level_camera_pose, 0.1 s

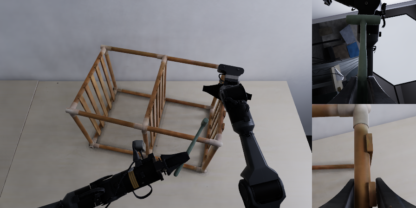R 246 727 498, 16 78 61, 97 -1 -25, 21. L 66 613 205, 93 -12 36, -4 -97 -22, 12. Camera 1056, -1 85 52, 100 1 0
R562682375516578561597499475021 L516653301593488536496403478012

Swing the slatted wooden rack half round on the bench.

R559679375512576564597506475000 L521657300594487533493402481000
